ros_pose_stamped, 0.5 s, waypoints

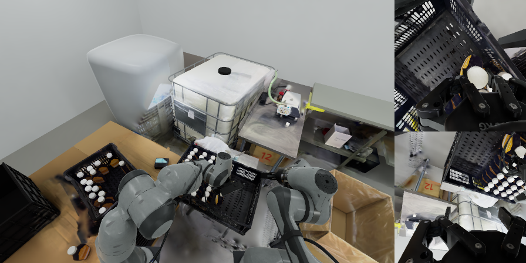R 349 -358 498, 50 2 -87, 1 100 2, 87. L 356 -145 219, -19 -8 -98, -41 91 0, 37. Camera -44 22 1228, 68 1 -73, 4 -100 3
right_pose: {position: {x: 0.3491, y: -0.3584, z: 0.4976}, orientation: {x: 0.009, y: 0.966, z: 0.011, w: 0.257}}
right_gripper: {position: 0.0871}
left_pose: {position: {x: 0.3559, y: -0.1448, z: 0.2190}, orientation: {x: 0.210, y: -0.972, z: 0.020, w: 0.103}}
left_gripper: {position: 0.0374}

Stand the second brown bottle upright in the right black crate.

left_pose: {position: {x: 0.3570, y: -0.1455, z: 0.1633}, orientation: {x: 0.212, y: -0.972, z: 0.024, w: 0.103}}
left_gripper: {position: 0.0000}
